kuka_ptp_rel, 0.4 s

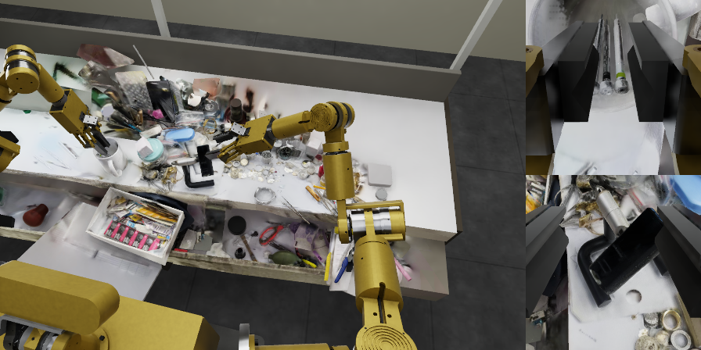R joints -31 78 79 -69 62 96 -47, 516 12 213, 6 76 -64, 100 -7 0, 47. L joints 6 51 -32 -80 -83 110 26, 499 390 111, 3 -15 -99, -98 -18 0, 16. Camera -43 -263 1099, 49 11 -87, 23 -97 0

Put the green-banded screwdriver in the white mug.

R: GRIP(47.7)
L: PTP_REL {A1 -2.25, A2 -0.22, A3 -0.64, A4 0.40, A5 -1.05, A6 1.85, A7 -0.38}
L: GRIP(34.2)
